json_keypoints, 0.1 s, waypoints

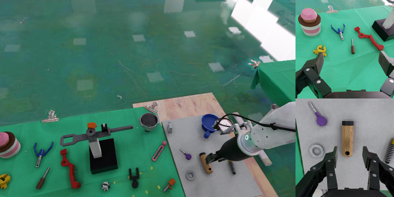R 439 -415 75, 20 2 -98, -1 -100 -2, 47. L 384 357 198, 77 -41 -49, -37 -91 18, 96. Camera 220 -48 763, 63 -19 -75, -20 -98 7
{"right": {"points": [415.5, -417.1, 192.7, 439.7, -381.7, 75.7, 439.1, -448.7, 74.5]}, "left": {"points": [291.4, 405.8, 256.7, 361.9, 303.7, 208.0, 405.2, 409.5, 187.3]}}

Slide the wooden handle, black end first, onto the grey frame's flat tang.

{"right": {"points": [417.9, -414.4, 181.3, 440.8, -380.3, 63.8, 440.1, -446.4, 63.1]}, "left": {"points": [291.4, 406.9, 255.3, 361.1, 303.9, 207.4, 405.6, 409.2, 186.6]}}
